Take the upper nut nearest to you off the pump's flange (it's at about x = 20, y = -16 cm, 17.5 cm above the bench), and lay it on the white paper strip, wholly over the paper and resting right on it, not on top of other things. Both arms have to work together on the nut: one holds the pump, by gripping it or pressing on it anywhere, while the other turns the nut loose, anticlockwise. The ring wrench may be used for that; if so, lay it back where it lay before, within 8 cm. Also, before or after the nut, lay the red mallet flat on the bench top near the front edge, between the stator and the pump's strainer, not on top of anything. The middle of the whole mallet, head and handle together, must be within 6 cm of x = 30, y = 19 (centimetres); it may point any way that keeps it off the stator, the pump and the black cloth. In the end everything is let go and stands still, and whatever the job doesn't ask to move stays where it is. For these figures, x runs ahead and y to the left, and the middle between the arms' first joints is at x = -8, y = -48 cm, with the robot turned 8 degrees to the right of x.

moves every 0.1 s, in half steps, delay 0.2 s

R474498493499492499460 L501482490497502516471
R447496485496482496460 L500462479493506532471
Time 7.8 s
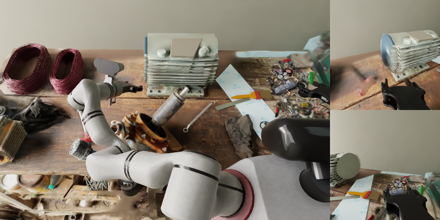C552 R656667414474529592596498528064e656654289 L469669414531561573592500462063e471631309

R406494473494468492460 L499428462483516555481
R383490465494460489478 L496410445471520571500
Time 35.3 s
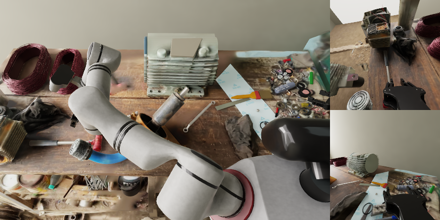C552 R648657389453535581587500550062e688622268 L417671366451587492507513599029e464598320

hold
hold
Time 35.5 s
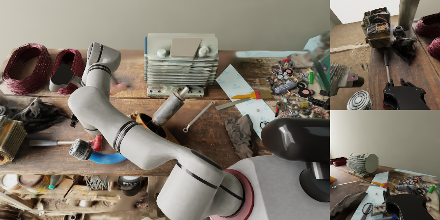C552 R648657389453535581587500550062e688622268 L417671366451587492507513599029e464598320

done
